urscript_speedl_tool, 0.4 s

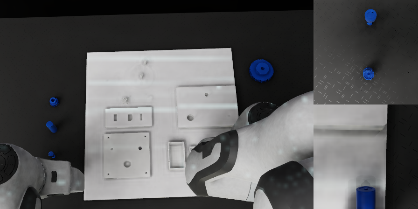R 193 982 213, 0 100 0, 100 0 6, 13. L -254 936 125, 0 100 0, 100 0 5, 29. Camera 1006, 0 95 33, 100 0 0

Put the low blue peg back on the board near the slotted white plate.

speedl(in_tool([0.000, 0.000, 0.001, 0.00, 0.00, -0.02]), a=5) # right
rq_move(150) # right
speedl(in_tool([0.032, 0.003, 0.058, 0.00, 0.01, 0.01]), a=5) # left
rq_move(162) # left
